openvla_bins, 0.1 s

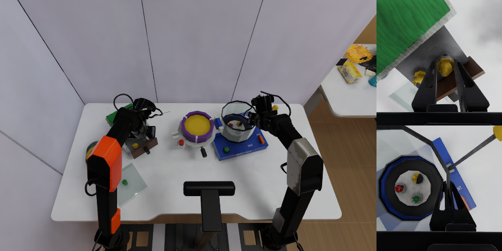R 306 -29 955, 13 -11 99, 98 19 -11, 4. L -185 48 923, -1 28 96, 100 2 0, 23. Camera 943, 2 -53 -85

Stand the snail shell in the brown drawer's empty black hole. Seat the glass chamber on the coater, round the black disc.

128 128 127 128 127 129 0 128 128 128 128 128 128 0
